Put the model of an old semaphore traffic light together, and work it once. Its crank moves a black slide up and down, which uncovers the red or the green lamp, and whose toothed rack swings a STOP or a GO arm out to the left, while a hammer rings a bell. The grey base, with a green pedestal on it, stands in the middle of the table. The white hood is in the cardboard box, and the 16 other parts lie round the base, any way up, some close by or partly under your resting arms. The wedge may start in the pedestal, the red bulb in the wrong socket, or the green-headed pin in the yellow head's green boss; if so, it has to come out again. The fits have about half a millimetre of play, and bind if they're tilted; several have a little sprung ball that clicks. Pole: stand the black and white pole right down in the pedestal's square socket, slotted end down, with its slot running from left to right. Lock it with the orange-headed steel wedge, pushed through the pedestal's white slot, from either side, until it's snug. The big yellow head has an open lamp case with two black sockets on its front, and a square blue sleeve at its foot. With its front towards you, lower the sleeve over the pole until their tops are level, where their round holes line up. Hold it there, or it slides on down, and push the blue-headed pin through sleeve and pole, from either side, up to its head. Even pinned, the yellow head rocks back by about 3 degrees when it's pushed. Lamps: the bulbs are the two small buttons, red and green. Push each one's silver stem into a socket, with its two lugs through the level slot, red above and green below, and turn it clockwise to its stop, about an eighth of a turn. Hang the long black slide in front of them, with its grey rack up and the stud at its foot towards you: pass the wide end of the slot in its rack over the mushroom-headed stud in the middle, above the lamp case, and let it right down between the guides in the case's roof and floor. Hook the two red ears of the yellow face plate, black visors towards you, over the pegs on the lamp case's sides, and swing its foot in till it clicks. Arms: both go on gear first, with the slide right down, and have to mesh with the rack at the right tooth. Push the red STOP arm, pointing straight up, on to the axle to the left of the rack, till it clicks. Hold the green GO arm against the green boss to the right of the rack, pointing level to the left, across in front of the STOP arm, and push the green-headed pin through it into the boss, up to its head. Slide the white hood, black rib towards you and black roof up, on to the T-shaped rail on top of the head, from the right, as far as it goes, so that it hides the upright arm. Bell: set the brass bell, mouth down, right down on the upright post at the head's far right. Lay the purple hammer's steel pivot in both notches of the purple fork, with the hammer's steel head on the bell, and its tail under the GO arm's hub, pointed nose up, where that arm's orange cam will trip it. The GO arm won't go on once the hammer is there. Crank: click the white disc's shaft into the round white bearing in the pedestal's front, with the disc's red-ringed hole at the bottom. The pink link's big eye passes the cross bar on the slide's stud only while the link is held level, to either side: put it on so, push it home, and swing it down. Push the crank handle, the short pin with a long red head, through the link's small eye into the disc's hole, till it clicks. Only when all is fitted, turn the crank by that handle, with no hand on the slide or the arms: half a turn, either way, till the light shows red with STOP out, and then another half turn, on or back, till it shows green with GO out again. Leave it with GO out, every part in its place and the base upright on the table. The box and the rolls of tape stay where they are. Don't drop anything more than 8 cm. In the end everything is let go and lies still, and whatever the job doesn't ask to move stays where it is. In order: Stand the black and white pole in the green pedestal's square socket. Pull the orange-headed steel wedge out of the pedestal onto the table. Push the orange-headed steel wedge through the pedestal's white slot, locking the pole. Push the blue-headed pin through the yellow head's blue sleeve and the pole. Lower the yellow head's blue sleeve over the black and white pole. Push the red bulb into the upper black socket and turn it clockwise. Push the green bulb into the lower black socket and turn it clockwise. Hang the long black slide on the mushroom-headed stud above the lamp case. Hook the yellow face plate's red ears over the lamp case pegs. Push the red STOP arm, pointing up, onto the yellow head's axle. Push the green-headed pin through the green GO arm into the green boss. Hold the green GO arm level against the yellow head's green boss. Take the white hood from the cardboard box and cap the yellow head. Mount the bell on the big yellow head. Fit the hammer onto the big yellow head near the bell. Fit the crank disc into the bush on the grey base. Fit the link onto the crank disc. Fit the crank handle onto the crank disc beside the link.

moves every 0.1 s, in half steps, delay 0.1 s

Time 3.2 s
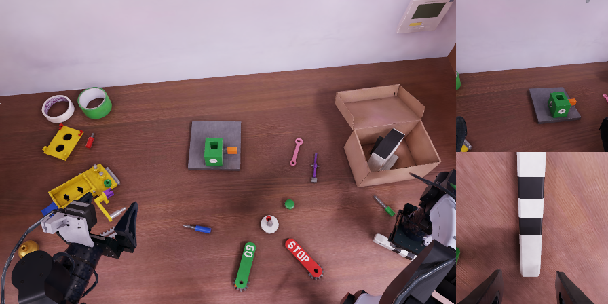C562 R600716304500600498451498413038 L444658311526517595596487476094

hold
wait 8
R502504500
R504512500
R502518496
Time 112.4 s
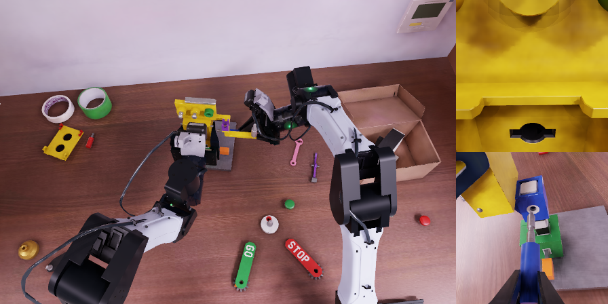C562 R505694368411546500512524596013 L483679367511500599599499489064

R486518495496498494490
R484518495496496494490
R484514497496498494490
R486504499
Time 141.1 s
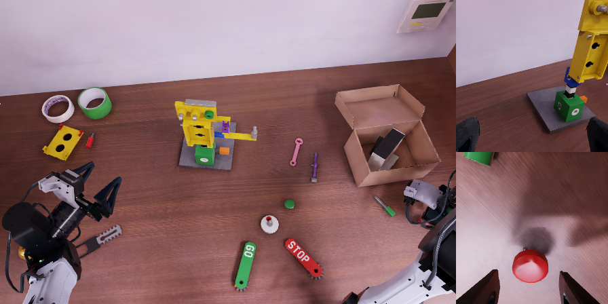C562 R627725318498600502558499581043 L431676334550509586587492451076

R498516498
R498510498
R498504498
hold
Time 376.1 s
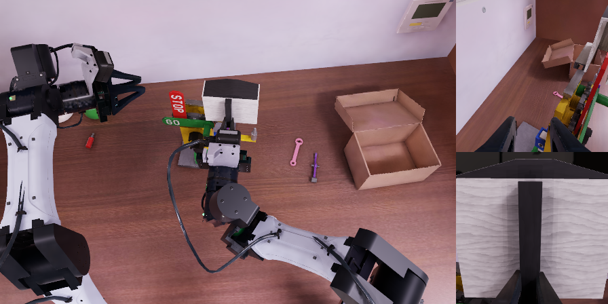C562 R500646348512481597599501488012 L456641366588524540542499409024

R500518496
R502518498
R504514498
R504514498
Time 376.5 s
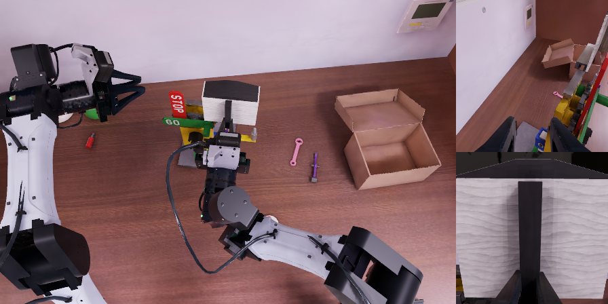C562 R500646348513480597599503488012 L456641366588524540542499409024

R504514498
R504514498
R504514498
R504514498
R504512500
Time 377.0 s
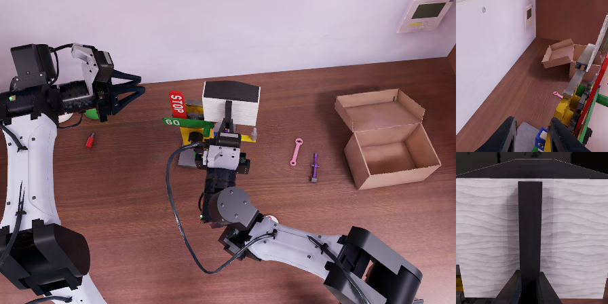C562 R500646348513480597599503487012 L456641366588524540542499409024

R502512500
R502512500
R502512500
R502510500
R502510500
R502510500
R502510500
R502510500
R502510500
R502510500
R506506500
R512504503498502498490
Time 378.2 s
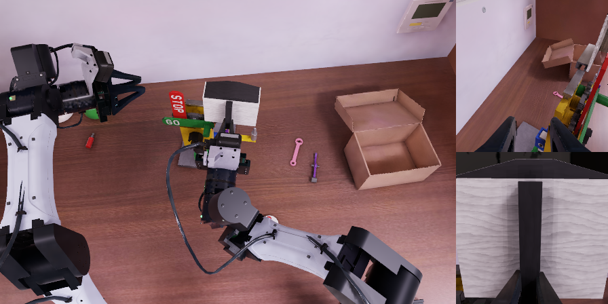C562 R500647348513480597599504487012 L456641366588524540542499409024

R512502503
R516500501
R518488501504500504490
R514460501509498513490
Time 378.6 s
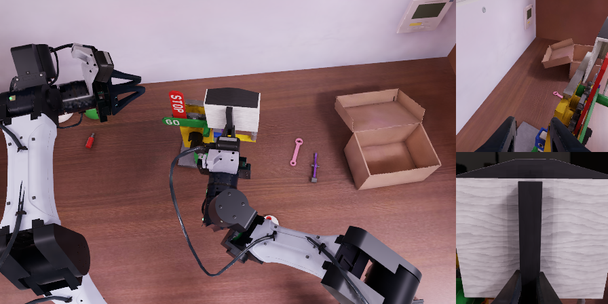C562 R501652347514484598599497485012 L456641366588524540542499409024

R512458501511498513490
R506460498509498513490
R502464498507496512490
R500466500507498510490
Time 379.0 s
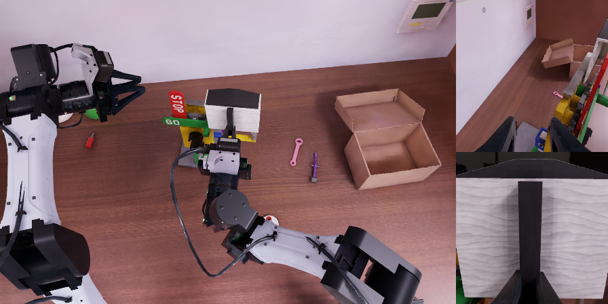C562 R501652347514484598599497485012 L456641366588524540542499409024

R502470502507498510490
R502470502507498510490
R502468502507498510490
R502468502507498510490
R502468502507498510490
R502468502507498510490
R502470502507498510490
R502470502505498510490
R500472502505498508490
R500472500505498508490
R500474500505498508490
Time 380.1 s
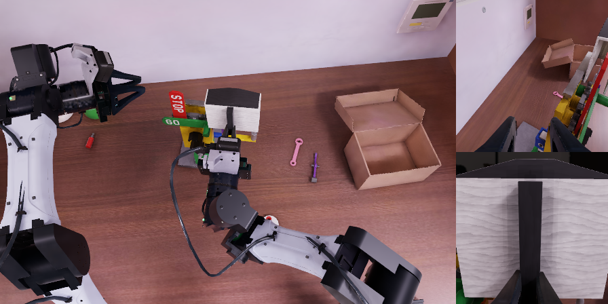C562 R501651347514483598599498485012 L456641366588524540542499409024

R500480498504498506490
R500484498504498506490
R502488498
R502490498
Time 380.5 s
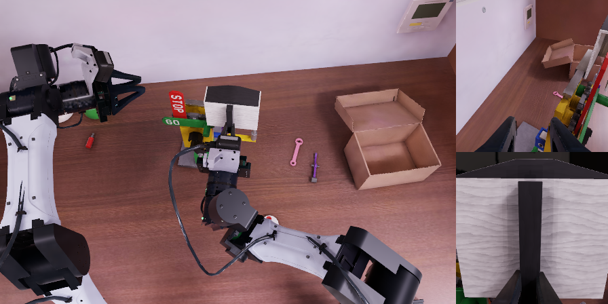C562 R501650347514483597599500486012 L456641366588524540542499409024

R502492498
R500496498
hold
hold
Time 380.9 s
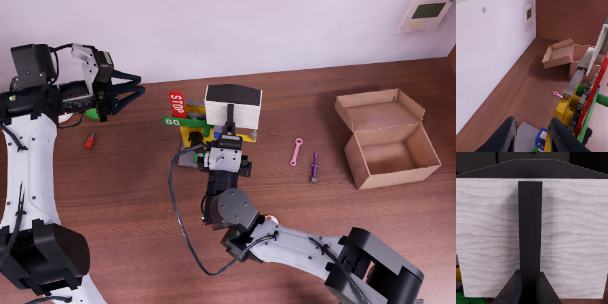C562 R501649347514482597599502486012 L456641366588524540542499409024

hold
R500500502
R498498502
R496496502
R496498502
hold
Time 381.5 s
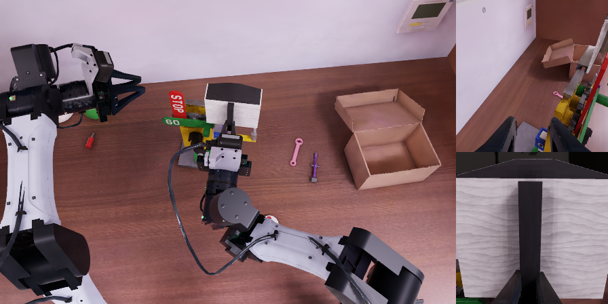C562 R501647347514481597599503486012 L456641366588524540542499409024

R498504502
R498506502
R498506502
R500506502
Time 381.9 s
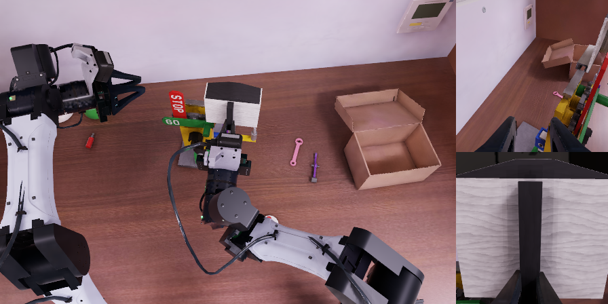C562 R501647347514481597599503486012 L456641366588524540542499409024

R500504502
R496504500
R494502500
R492502502
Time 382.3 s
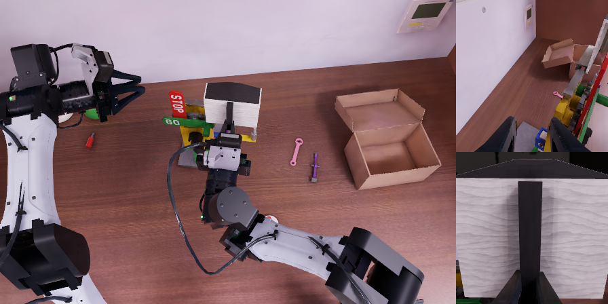C562 R500647348514482597599502486012 L456641366588524540542499409024

R492504504
R490508503
R488512503
R488516503
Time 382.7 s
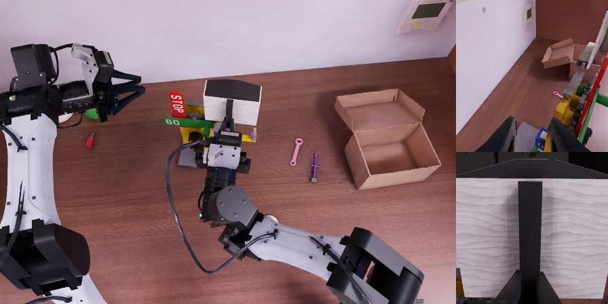C562 R500645348514481597599505486012 L456641366588524540542499409024

R488520503496502494490
R490522503496502494490
R490524501496502494490
R490522501496502494490
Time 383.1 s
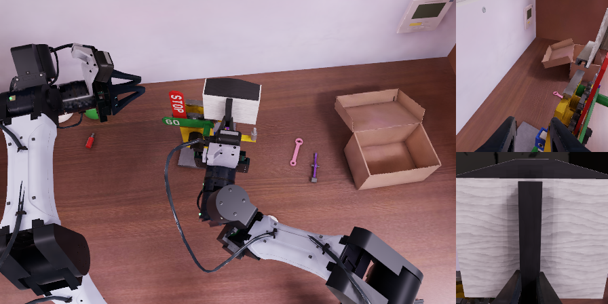C562 R500645348514480597599505486012 L456641366588524540542499409024

R490522501496502494490
R492520500496500494490
R494512498
R496510500
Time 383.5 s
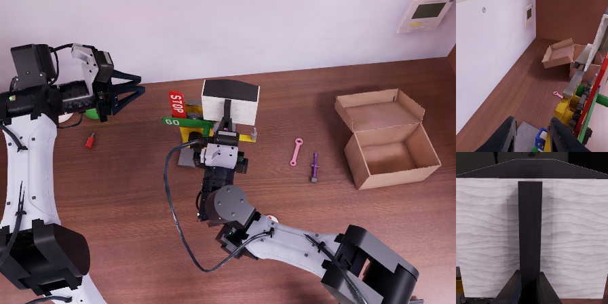C562 R499646348515481597599504486012 L456641366588524540542499409024

R496510500
R496510500
R496510500
R496510500
R496510500
R498510500
R498510500
R496510500
R498508500
R498508500
R498508500
R498508500
R498508500
R498508500
R506506500
R512506501498502498490
R518504501
R524502499
R528504498
R530504500
R528504502
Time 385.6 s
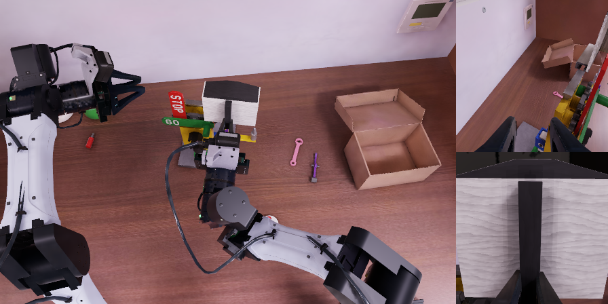C562 R500649348513483598599499487012 L456640366588524540542499409024

R526488504504504506490
R526466504509504515490
R526466504509504515490
R524466503507504512490
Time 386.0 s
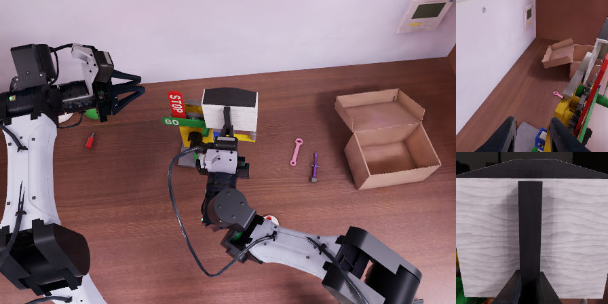C562 R500652347513484598599496487012 L456640366588524540542499409024

R524466503507504512490
R514468501507502512490
R508470498507500512490
R504474500505500508490
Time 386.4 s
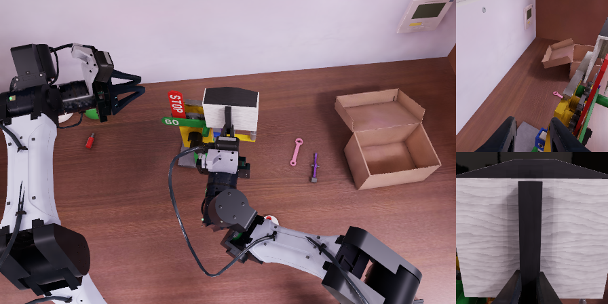C562 R500651347513483598599498486012 L456640366588524540542499409024

R500476500505500508490
R500476500505500508490
R500476502504500506490
R500478502504500506490
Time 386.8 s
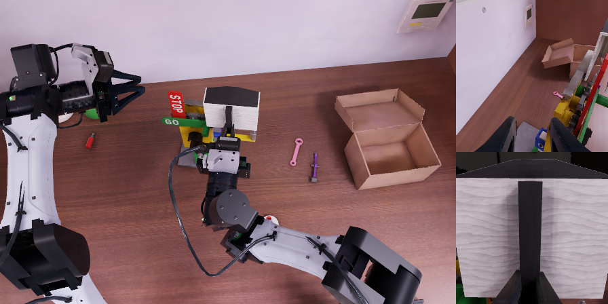C562 R500651347513483598599499486012 L456640366588524540542499409024

R500478502504500506490
R500478502504500506490
R500478502504500506490
R500478502504500506490
R500482500504500506490
R500488500
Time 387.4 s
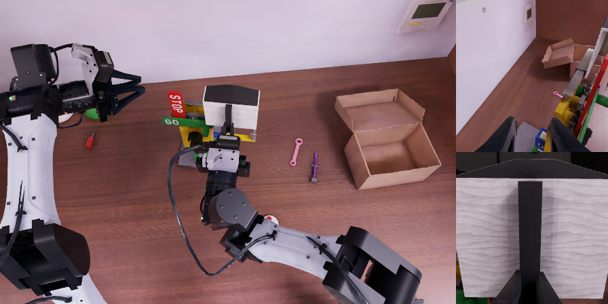C562 R500649347513482597599500486012 L456640366588524540542499409024

R502492500
R502494500
R502496500
R502496500
R502496500
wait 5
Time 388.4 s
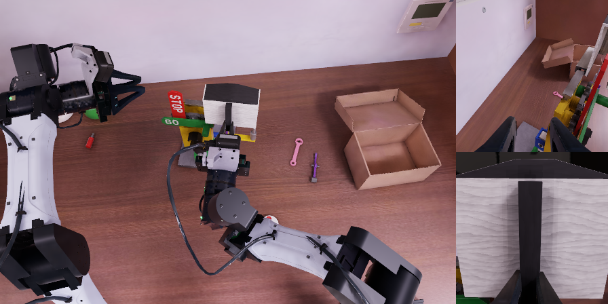C562 R500648348514482597599502486012 L456640366588524540542499409024

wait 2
R498498500
hold
R494498500
R492500502
R490502501
R488508501
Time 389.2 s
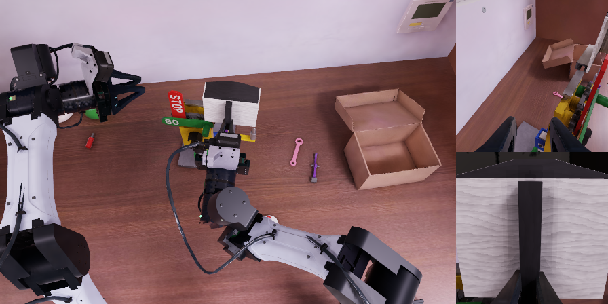C562 R500646348514481597599504487012 L456640366588524540542499409024

R488512501
R486514501496500494490
R488518501496502494490
R488520501496502494490
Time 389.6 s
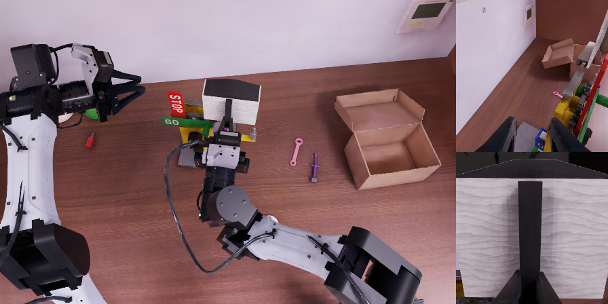C562 R500645348514480597599505487012 L456640366588524540542499409024

R490522501495502492490
R490526503495502490490
R490524503495500492490
R492518502496500492490
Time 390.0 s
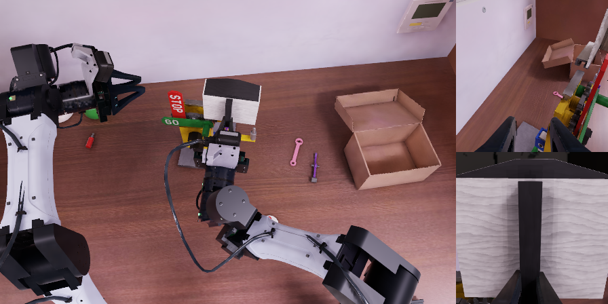C562 R499646348515481597599504486012 L456640366588524540542499409024

R494510500
R494510500
R494510500
R496510500
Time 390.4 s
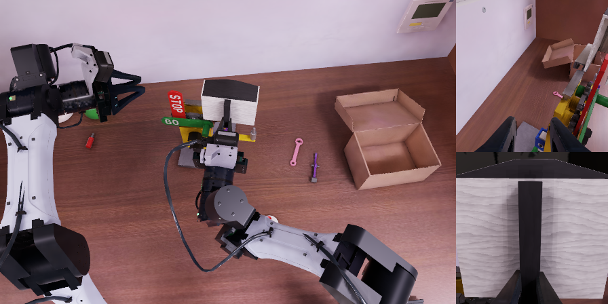C562 R499646348515480597599503485012 L456640366588524540542499409024

R496508500
R496508500
R496508500
R496508500
R498508500
R498508500
R498508500
R498508500
R498508500
R498508500
R498506500
R498506500
R506506500
R512504501498502498490
R516502501
R520502499
R522504499
R524506499
R524506499
R522506501
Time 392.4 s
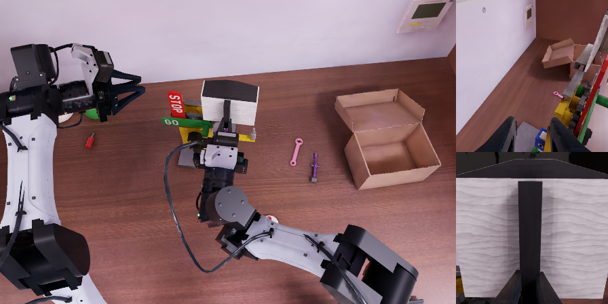C562 R499646348514480597599503486011 L456640366588524540542499409024

R522506501
R522506501
R522506501
R522506501
R520506499
R516506499
R516506499498502500490
R514506499
R514506499
R514506499
R512506499
R512506499
R510506499
R510506499
R510506499
R510506499
R510506499
R510504501
R508480498505500510490
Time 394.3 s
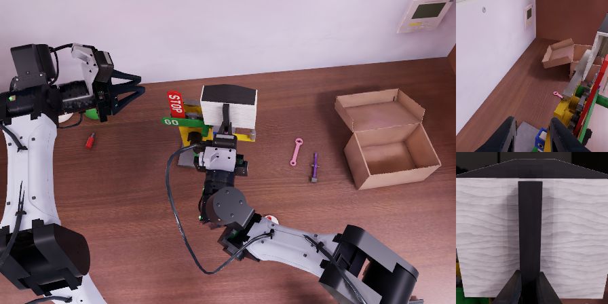C562 R499652348513484598599496486011 L456640366588524540542499409024

R506468498507500512490
R506470498507500512490
R504472500505500510490
R502474500505500508490
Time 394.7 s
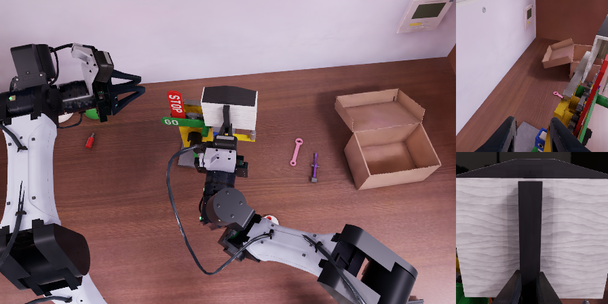C562 R499651348514483598599498486012 L456640366588524540542499409024

R502474500505500508490
R500476500504500508490
R500482500
R500488500
